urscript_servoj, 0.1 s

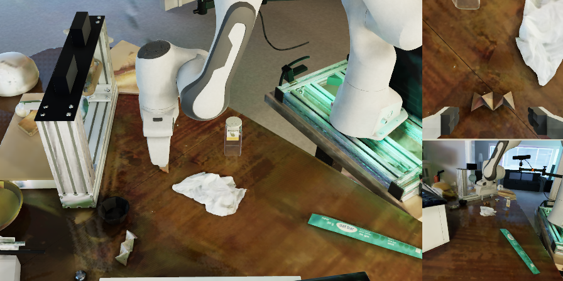R joints -10 30 -5 -127 7 156 -125, 524 -147 57, 0 0 -100, 51 86 0, 78. Camera 883 637 855, -40 -63 -67, -84 54 0
servoj([-0.1666, 0.5185, -0.0953, -2.2169, 0.1186, 2.7307, -2.1844])
rq_move(1)

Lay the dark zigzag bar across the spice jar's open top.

servoj([-0.1684, 0.5341, -0.0928, -2.2122, 0.1211, 2.7402, -2.1842])
rq_move(0)
